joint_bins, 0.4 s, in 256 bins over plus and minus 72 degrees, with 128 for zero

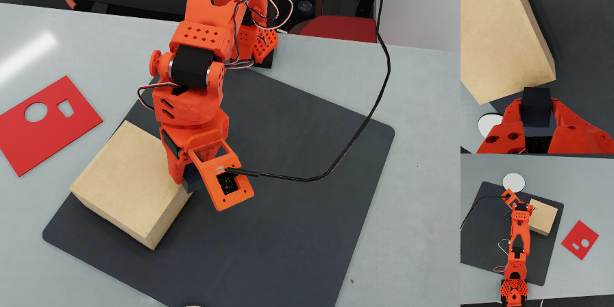R joints 5 20 -27 83 -39, 267 -29 102, 23 -2 -97, -66 73 -17, 28. Camera 419 45 514, -40 -7 -91, -16 99 -1

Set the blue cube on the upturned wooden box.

141 129 125 130 128 0
